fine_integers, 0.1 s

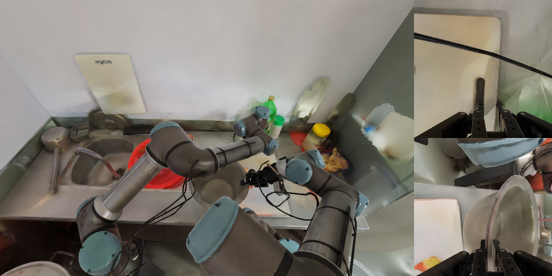R 294 -198 170, 4 72 -70, 4 70 72, 14. L 595 -291 24, 0 -1 -100, 100 7 0, 21. Camera -111 -42 928, 66 2 -75, 3 -100 1
29409,-19848,16966,821,28731,12123,1406,59459,-29134,2404,21395,22924,-42,2149

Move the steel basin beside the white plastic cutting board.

28489,-17756,15986,38,28935,12201,9,59413,-29119,2289,21412,22935,-44,0
